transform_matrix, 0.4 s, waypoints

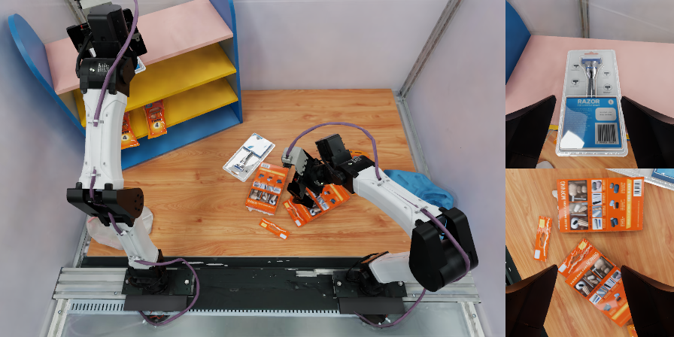R 257 -110 125, 22 64 -74, 94 -33 -1, 90. L 479 380 467, 81 54 -23, 55 -84 -3, 90. Camera -159 2 961, 50 3 -86, 1 -100 -3
right matrix: 0.253 0.943 0.216 0.257 0.694 -0.333 0.639 -0.110 0.674 -0.012 -0.738 0.125; gripper: 0.090
left matrix: 0.209 0.546 0.811 0.479 0.099 -0.837 0.538 0.380 0.973 -0.032 -0.229 0.467; gripper: 0.090

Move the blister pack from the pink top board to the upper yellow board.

right matrix: 0.253 0.943 0.216 0.257 0.694 -0.333 0.639 -0.109 0.674 -0.012 -0.738 0.125
left matrix: 0.176 0.535 0.826 0.478 0.089 -0.844 0.528 0.380 0.980 -0.019 -0.196 0.482
